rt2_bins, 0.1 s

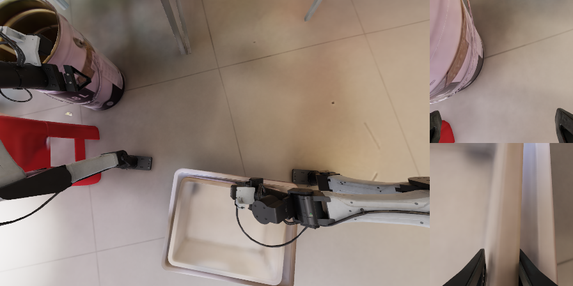R -52 -78 149, 3 64 -77, 100 3 6, 28. L 272 500 313, 47 1 -88, 0 -100 -1, 98. Camera 55 -1 715, 11 5 -99, 8 -100 -4

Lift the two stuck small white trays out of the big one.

0 128 128 128 128 128 128 183 128 128 128 128 128 128 0
